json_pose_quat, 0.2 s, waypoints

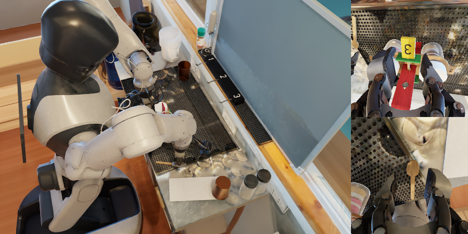R 332 -212 46, 1 1 -100, -47 -88 -1, 45. L 268 4 136, -1 -17 -99, 4 98 -17, 37. Camera 106 -749 1082, 22 58 -78, 93 -36 0
{"right": {"position": [0.332, -0.212, 0.046], "rotation": [0.004, -0.970, 0.244, -0.004], "gripper": 0.045}, "left": {"position": [0.268, 0.004, 0.136], "rotation": [0.002, -0.021, -0.996, 0.084], "gripper": 0.037}}

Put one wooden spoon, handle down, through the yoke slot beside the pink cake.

{"right": {"position": [0.330, -0.213, 0.034], "rotation": [-0.001, -0.972, 0.235, 0.000], "gripper": 0.044}, "left": {"position": [0.271, 0.006, 0.152], "rotation": [0.000, -0.022, -0.996, 0.085], "gripper": 0.038}}
